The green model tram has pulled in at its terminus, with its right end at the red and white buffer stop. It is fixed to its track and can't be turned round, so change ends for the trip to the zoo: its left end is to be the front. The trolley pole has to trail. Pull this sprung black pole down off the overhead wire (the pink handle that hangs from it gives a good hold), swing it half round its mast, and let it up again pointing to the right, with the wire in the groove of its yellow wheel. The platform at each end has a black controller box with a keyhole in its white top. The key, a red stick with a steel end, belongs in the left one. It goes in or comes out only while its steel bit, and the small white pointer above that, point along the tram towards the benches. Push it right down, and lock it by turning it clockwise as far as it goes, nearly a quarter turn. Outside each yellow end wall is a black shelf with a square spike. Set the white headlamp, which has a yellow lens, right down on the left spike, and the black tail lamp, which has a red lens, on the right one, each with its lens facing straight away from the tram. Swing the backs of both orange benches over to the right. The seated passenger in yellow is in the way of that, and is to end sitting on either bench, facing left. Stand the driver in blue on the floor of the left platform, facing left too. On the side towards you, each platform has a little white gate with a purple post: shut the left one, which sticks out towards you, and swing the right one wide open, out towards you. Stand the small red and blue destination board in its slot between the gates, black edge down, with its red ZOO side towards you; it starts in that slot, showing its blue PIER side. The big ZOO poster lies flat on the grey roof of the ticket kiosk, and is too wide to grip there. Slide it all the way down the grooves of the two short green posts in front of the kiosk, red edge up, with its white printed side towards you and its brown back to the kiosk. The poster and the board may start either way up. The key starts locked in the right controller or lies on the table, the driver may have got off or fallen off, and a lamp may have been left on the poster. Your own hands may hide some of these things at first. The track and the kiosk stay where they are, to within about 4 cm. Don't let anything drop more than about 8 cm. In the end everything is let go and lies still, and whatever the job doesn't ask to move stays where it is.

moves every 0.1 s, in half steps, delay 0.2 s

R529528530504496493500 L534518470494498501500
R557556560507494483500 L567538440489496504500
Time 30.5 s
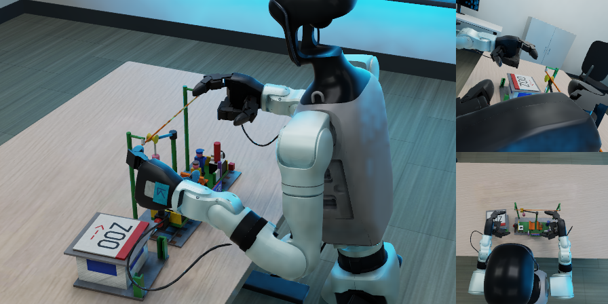C529 R496647568440501420424467557096e570668566 L476655526513508599407466515094e529671472

R581566583511494478489 L589544422483494505489
R587558587513496478489 L587538423478494508489
R589548587518498479471 L575548429474492499472
R589542585525500478476 L566558434471490492476
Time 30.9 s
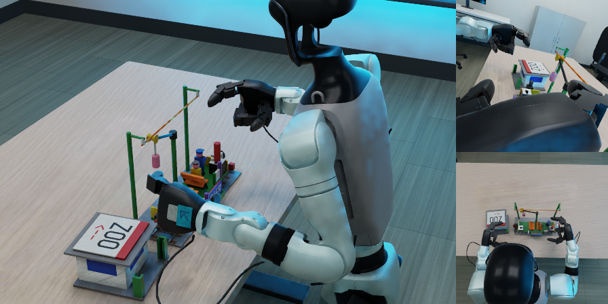C529 R506656577444511418419475552093e579665569 L488664516510516598406470514091e545666465

R589534587531500476463 L558570434471486484464
R591530587536500471473 L557582428468482477474
R592536592536504464477 L562584425466478475478
R595546596535506458487 L567584420464476475488
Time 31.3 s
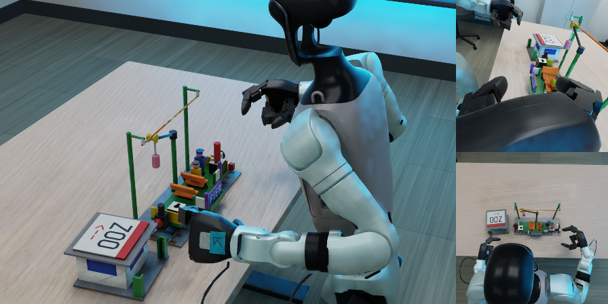C529 R520664589448527419415480548064e586660572 L499673506506530595403478513063e559658462

R599548599529510455494 L574580415464476475494
R604548600528514453500 L578578414463476472500
R572530567516512469500 L555552440475484481500
R540512536509508484500 L529524469485492491500
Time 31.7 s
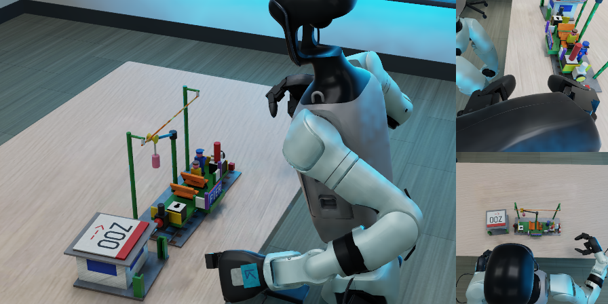C529 R536672605458556428412494546043e590653578 L511689492499550587400497500043e568649463

R514500513505504495500 L509506487495498497500
R508494510 L508504491
R506492509 L506504491
R504492511 L506502491
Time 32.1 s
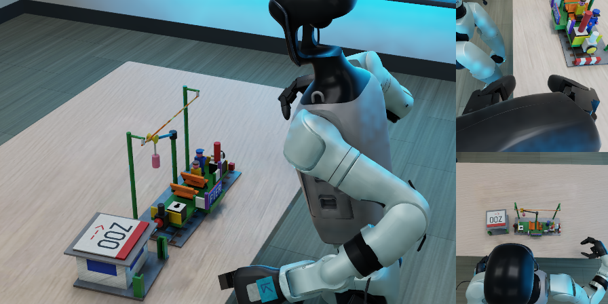C529 R543676610462563432413501549043e591650580 L515693487497556583400502496043e571646464

R504496509 L506502491
R503498505 L505502495
hold
hold
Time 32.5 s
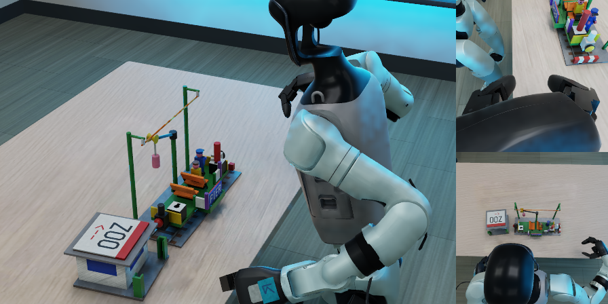C529 R543675611462564433413500550043e591650580 L516694486497557582400503495043e571646464

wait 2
R480530476502486490500
R459558449506474479500
R448580424512462472495
R446584414516458473495
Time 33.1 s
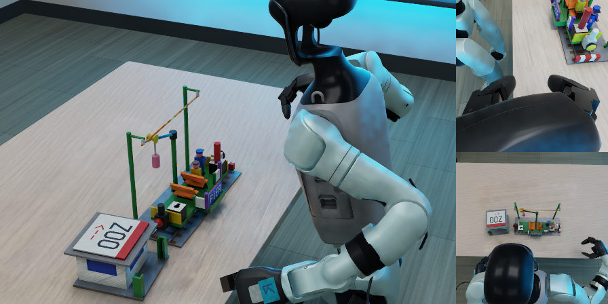C529 R543676611463565434413501549043e591650580 L516694486497557582400503495043e571646464

R447578406523452478479
R449572400524450482481
R450562394528446491473
R450554390529444498481
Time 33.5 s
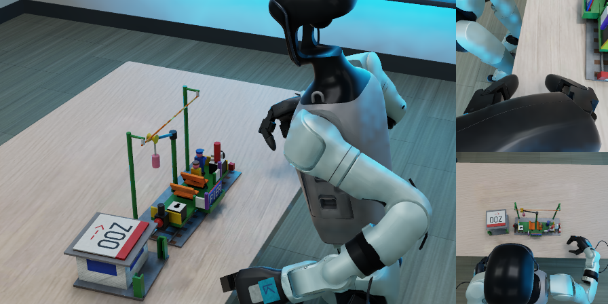C529 R533690596493576436404512525031e586655579 L516694486498557582400503495043e571646464

R454542383531442508482
R455532379530440514490
R458516373528440524500
R461506370525438529500
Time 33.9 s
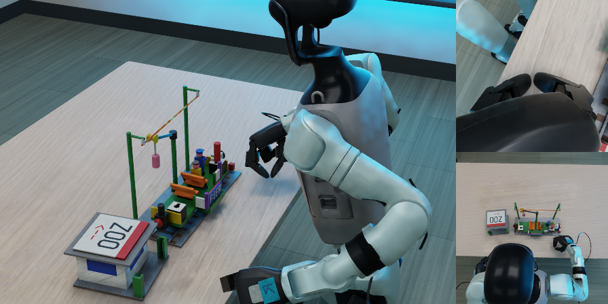C529 R526699580510585449401511499003e583659577 L516694486498557582400503495043e571646464

R475500409516456522500
R485498450508476512500
R494498480501492504500
R493496484497496504500
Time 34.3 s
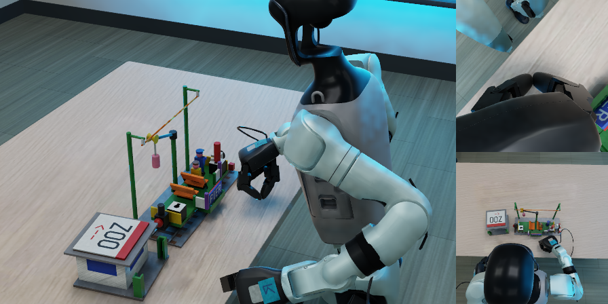C529 R521701562512593466405500469000e581662572 L516694486498557582400503495043e571646464

R493496484
R493496484
R496498489
R497498493
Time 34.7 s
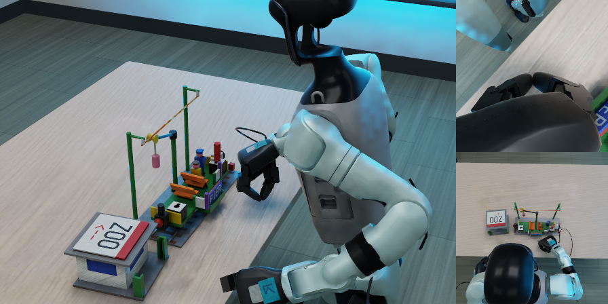C529 R520701561511594467406500467000e580663572 L516694486498557582400503495043e571646464

hold
hold
hold
hold
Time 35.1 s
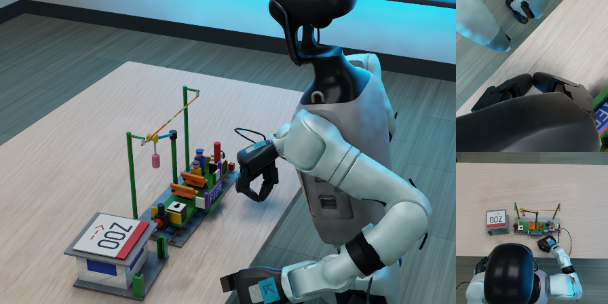C529 R520701560511594467406499466000e580663572 L516694486498557582400503495043e571646464

hold
R500506500
R500512500
R500514502
R502516502
R502516500
R502514500
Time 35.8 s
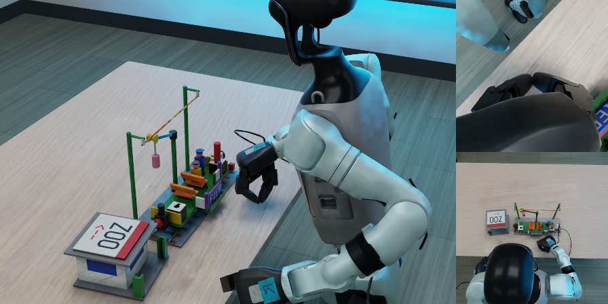C529 R519702559510594466406498466000e580663572 L516694486498557582400503495043e571646464

R502514500
R502516502
R502514502
R502516500
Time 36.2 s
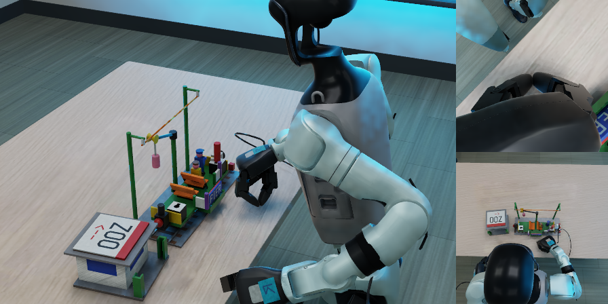C529 R519704559510594466406498466000e579663572 L516694486498557582400503495043e571646464

R502518500
R504514501
R504516501
R502516500
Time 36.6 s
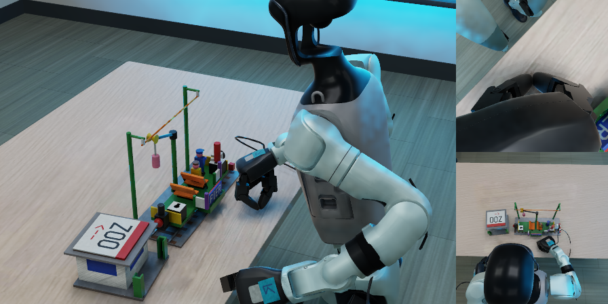C529 R519706559510594466406498466000e578663572 L516694486498557582400503495043e571646464

R502516500
R502514500
R500500500500500500500
hold
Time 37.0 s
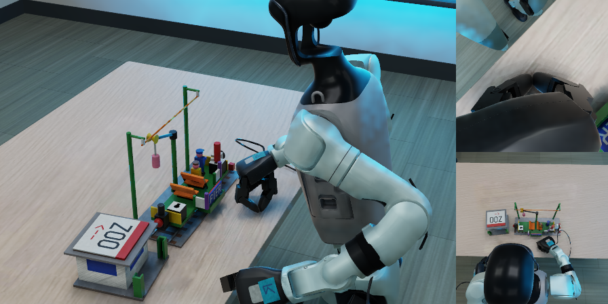C529 R519708559510594467407497465000e578664572 L516694486498557582400503495043e571646464

hold
hold
hold
hold
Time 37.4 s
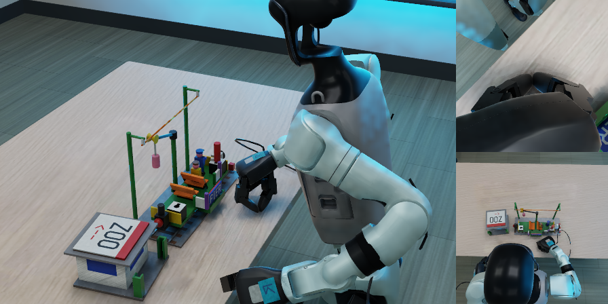C529 R519708559510594467406497465000e578664572 L516694486498557582400503495043e571646464

R497474505502502502514
R489450512501506504506
R464422536505518515506
R444412558506532522506
R433406572507540526516
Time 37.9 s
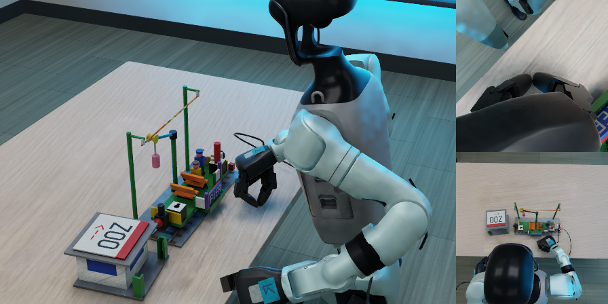C529 R518703561508594468406497466001e578663572 L516694486498557582400503495043e571646464

R428404577507544528516
R429408582506546524530
R432414584502550521526
R452448597501558504526
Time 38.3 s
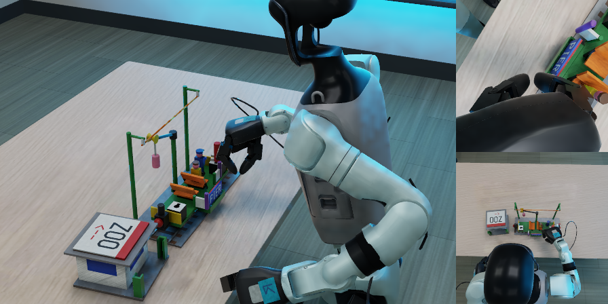C529 R508690570491596472402486484006e576664573 L516694486498557582400503495043e571646464

R470480608498566487519
R486516611501568465514
R493536605503566456510
R501532567505542466508
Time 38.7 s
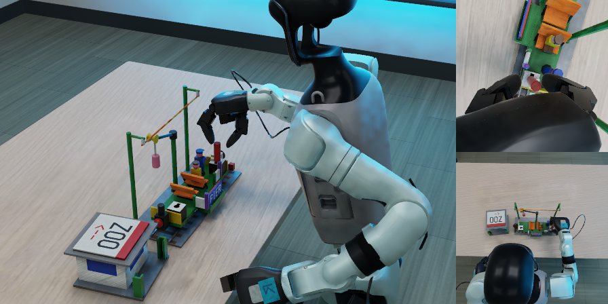C529 R497679584478595478403481513028e566665575 L516694486498557582400503495043e571646464

R506520534504522482506
R504506513503506495506
R498498508502502498505
R498496508502502498505
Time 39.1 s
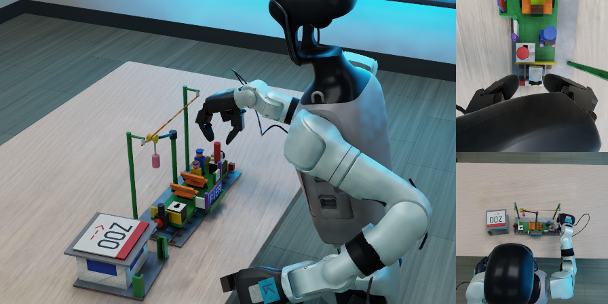C529 R496684596492598482408499540032e558663577 L516694486498557582400503495043e571646464

R496494507502502500505
R497496505504500501505
R499498504502500500505
R499498504502500500505
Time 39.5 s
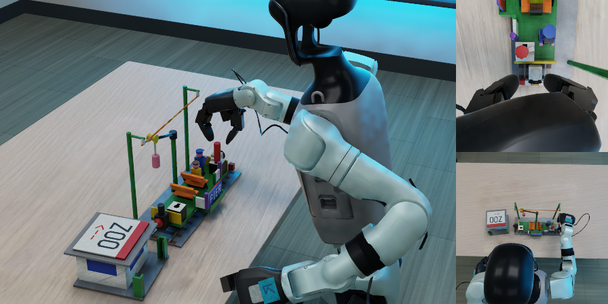C529 R496684596492598483408500540033e558663577 L516694486498557582400503495043e571646464

R500498502500500500505
R500498502500500500505
R500500500500500500505
R500500500500500500505
hold
R499518496
R495534493
R497532493
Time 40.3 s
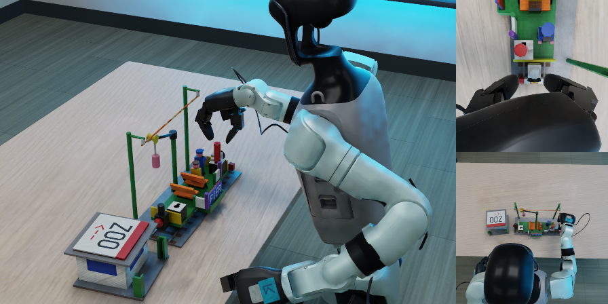C529 R496684597492598484408499540033e558663578 L516694486498557582400503495043e571646464

R500534492
R500530492
R500532490
R502524492
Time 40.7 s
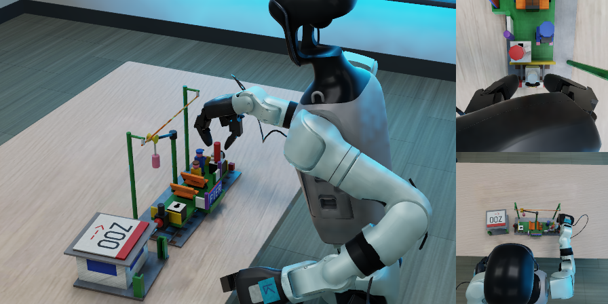C529 R495688597491598484409499541033e557664576 L516694486498557582400503495043e571646464

R502522492
R501522494
R501524494
R502524492
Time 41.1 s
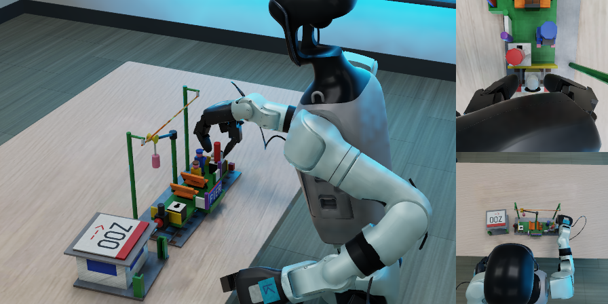C529 R495692596491598484409499541033e557665575 L516694486498557582400503495043e571646464

R500520490
R502514492
R501510494
R501506494
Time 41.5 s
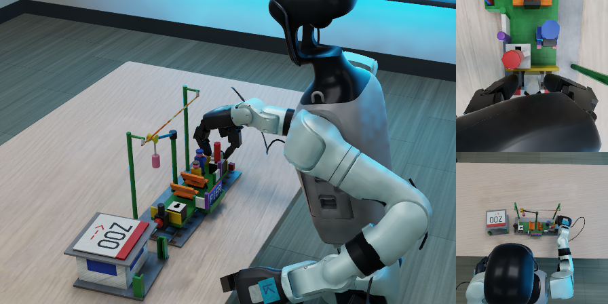C529 R495694596491598484409499541033e557665574 L516694486498557582400503495043e571646464

R501506494
R501504494
R501504494
R501504494
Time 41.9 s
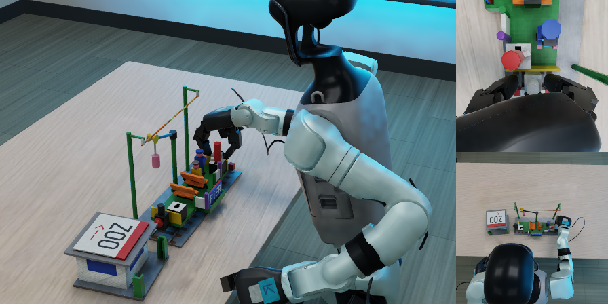C529 R495695596492598484409499541033e557665574 L516694486498557582400503495043e571646464

R501502496
hold
hold
hold
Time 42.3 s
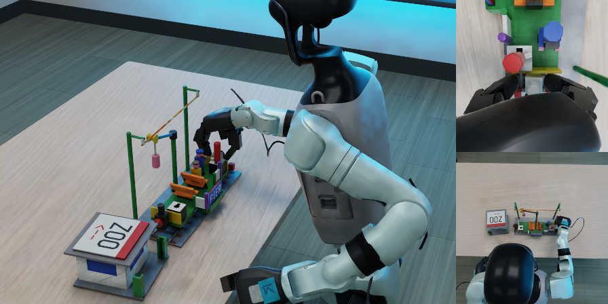C529 R495695595492598484409499541033e557665574 L516694486498557582400503495043e571646464

R500500500498500502465
R500500500498500500465
R500500500498500500475
R502502500498500500481
R502500500498500500481
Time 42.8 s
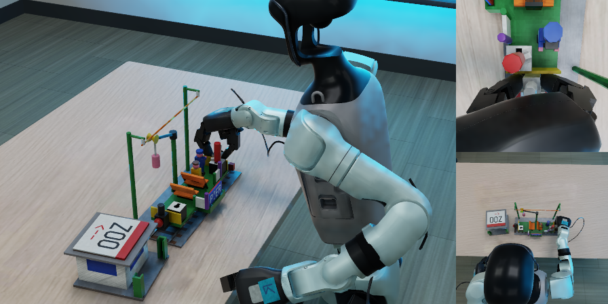C529 R495695595492598484409499540021e557665574 L516694486498557582400503495043e571646464

R500500500498500500481
hold
hold
hold
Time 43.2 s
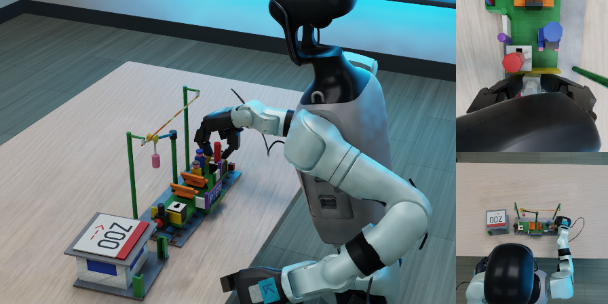C529 R495695595491598483409499540021e557665574 L516694486498557582400503495043e571646464

hold
R502490500
R502480500
R500470500
R500468502
R498476502
R495482503
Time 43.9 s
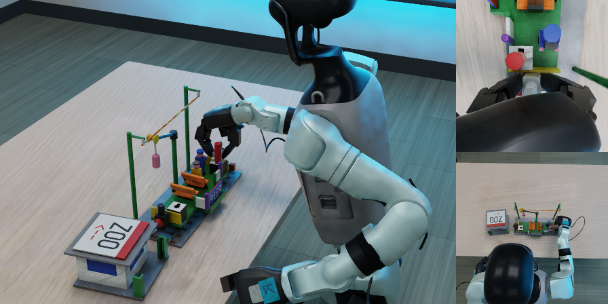C529 R496693594493598481408501540021e558665575 L516694486498557582400503495043e571646464

R495490505
R495492505
R495492505505502503490
R495492505505502503490
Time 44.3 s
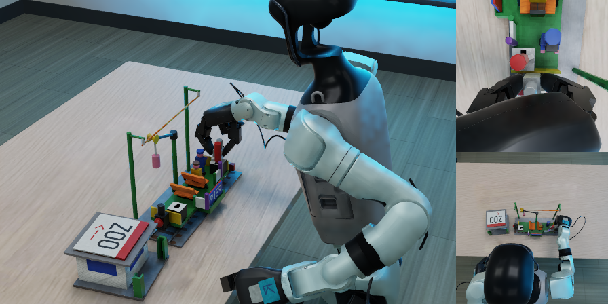C529 R496691594494598481408502539021e558664575 L516694486498557582400503495043e571646464

R495492505
R496496501
hold
hold
hold
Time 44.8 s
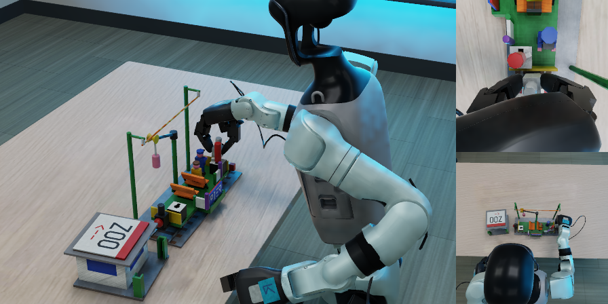C529 R495690595492598483408500540021e558664576 L516694486498557582400503495043e571646464

R514470501502480498490
R530440504503460496490
R537426489505438495490
R533430468505428495490
R527448448505422497490
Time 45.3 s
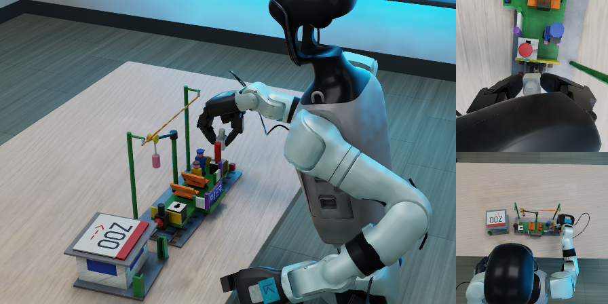C529 R497686597495599486405500532021e560663579 L516694486498557582400503495043e571646464

R526460440504422499490
R527482428502422500490
R528494422500422500490
R527518407496422499490
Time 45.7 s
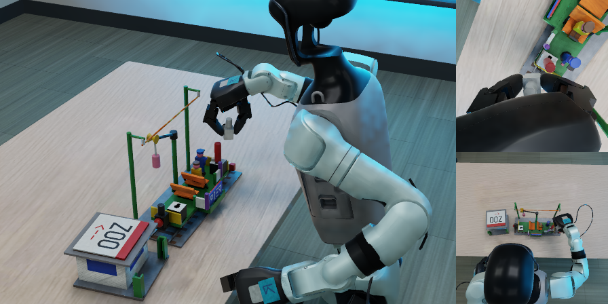C529 R502676590503600491401501489021e565656586 L516694486498557582400503495043e571646464

R531534398495422497490
R530554392491426496490
R530566390489430494490
R527580395489438492490
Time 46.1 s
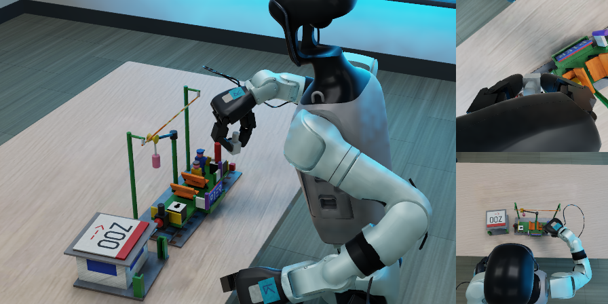C529 R507677576506600494416502445021e567654588 L516694486498557582400503495043e571646464

R526586399490444490490
R521592406490452490490
R517594414492458488490
R514566448496476491490
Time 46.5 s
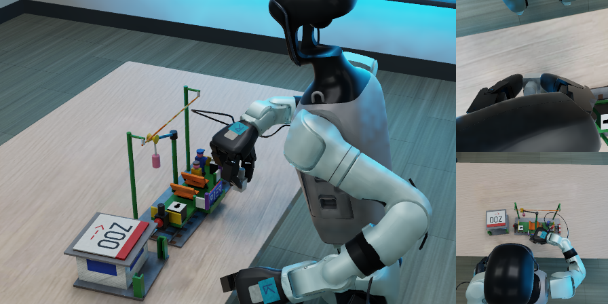C529 R511690555511599491447498415021e562659584 L516694486498557582400503495043e571646464

R514536478498490491490
R509510498
R507504497
R505502497
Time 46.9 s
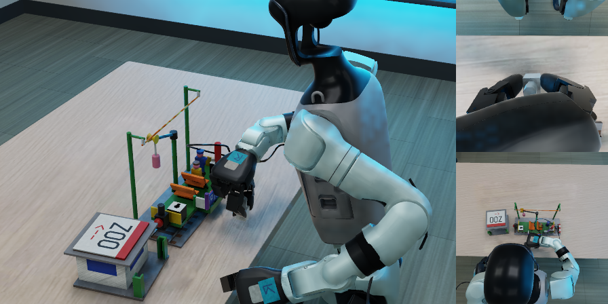C529 R512700547515599492460499409021e557662580 L516694486498557582400503495043e571646464

R503500496
R503500496
R503498496
hold
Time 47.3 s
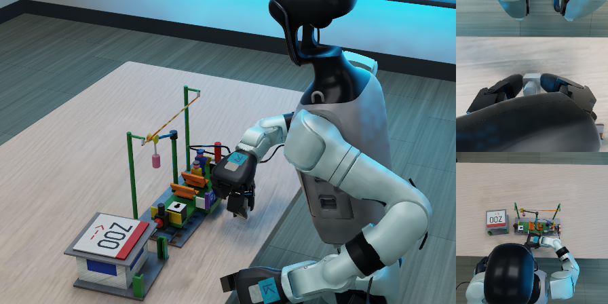C529 R513700547516598492460499409021e557662579 L516694486498557582400503495043e571646464

hold
hold
R500506500
R500512500
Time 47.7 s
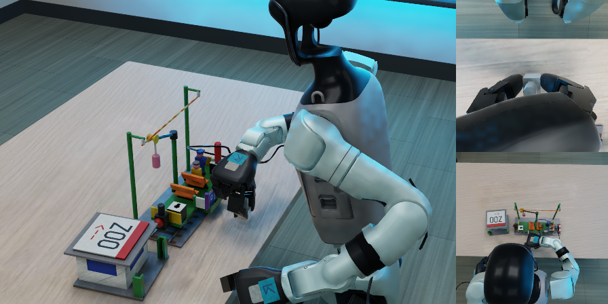C529 R513700547517598490459498409021e557662579 L516694486498557582400503495043e571646464

R500512500
R502516502
R500518500
R502514500
R500514502
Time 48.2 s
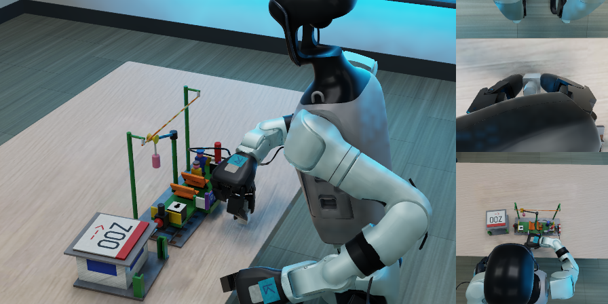C529 R513702547517598489458497409021e557662579 L516694486498557582400503495043e571646464

R500514502
R500514502
R498508502
R500500500500500500490
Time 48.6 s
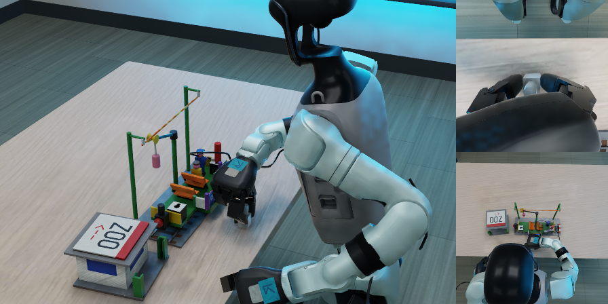C529 R513704547517598489458497409021e557662579 L516694486498557582400503495043e571646464

R500500500
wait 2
R500500500500500500525
R500500500502500500525
R500500500502500500520
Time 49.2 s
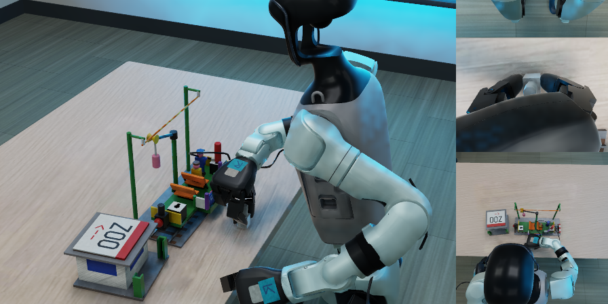C529 R513704546516598488459496409021e557662578 L516694486498557582400503495043e571646464

R500500500500500500514
R500500500500500500510
R500500500500500500508
R500500500500500500506
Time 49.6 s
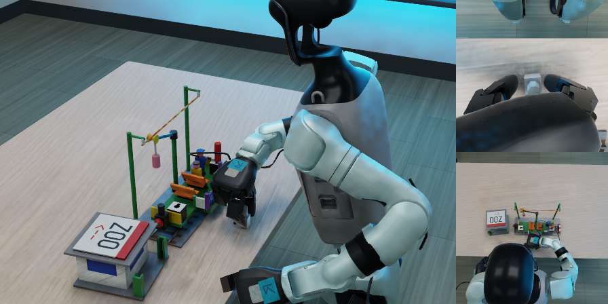C529 R513704546517598488459496409034e557662578 L516694486498557582400503495043e571646464

R500500500500500500506
R500500500500500500505
R500500500500500500505
R500500500500500500505
R500500500500500500505
R500500500500500500505
R502480500498500500505 L489508536502528509500
R504458501494500499505 L479514573505554515500
R537456499477510491505 L477518595502574521492
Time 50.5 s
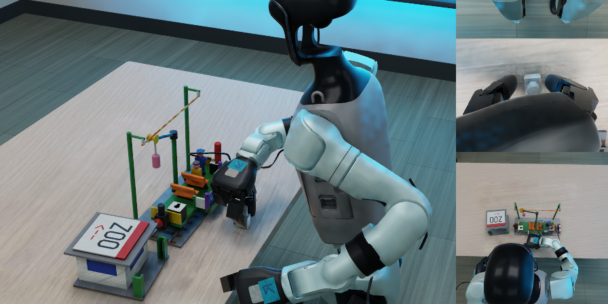C529 R513704546517598488459496409036e558662579 L516694487498557582400502497043e570647463

R570466496460520484505 L484518593498576520492
R585480513456538477505 L488518583493576523480
R576482529460550478505 L491520578489576524483
R570484549468560477505 L495520568485574526477
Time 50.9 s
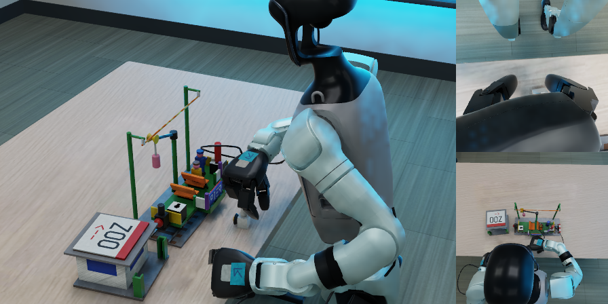C529 R522699547524593473450488414036e566661580 L511696501524558578408489537036e559656460

R568486556474566476505 L494520562482574527485
R569484565482568476505 L495518554480572531482
R570484569488568477505 L495520546477570532488
R577482576494568476505 L494516542477570534495
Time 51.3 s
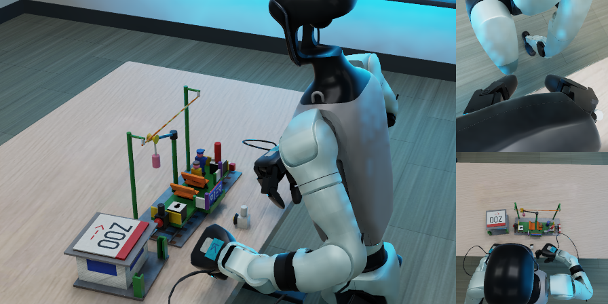C529 R537697554525581447421485440036e584655580 L509700511544570556435481574010e544663459

R582480582499570475505 L493516537477570534500
R550486557501546484505 L493514533475568536500
R516490534503522495505 L492514529474566538500
R498496512502504500505 L489512524474566540500
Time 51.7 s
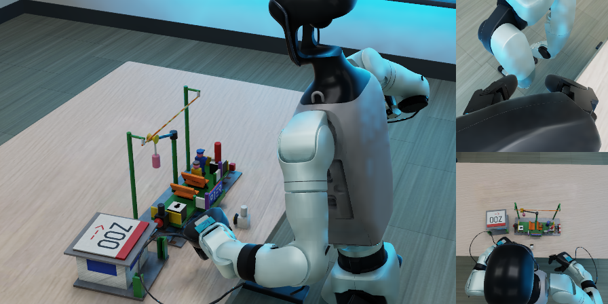C529 R551695565514575436403498476036e597644578 L507703518545585526475483596000e529666462

R503500507502502498505 L486512522474566540500
R505502503502500498505 L491508515481544525500
R505502503502500498505 L497504505489522512500
R506502501500500498505 L497498504497506504500
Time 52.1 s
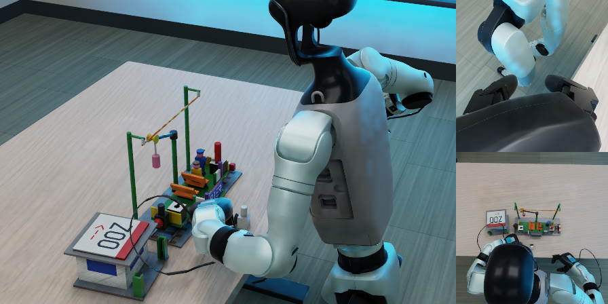C529 R551694567511576436402498482036e599642578 L505705521531595501512495599000e518666467

R506502501500500498505 L493494507
R506502501500500498505 L493492507
R504502501500500498505 L490492508
R502500500500500498505 L493494507
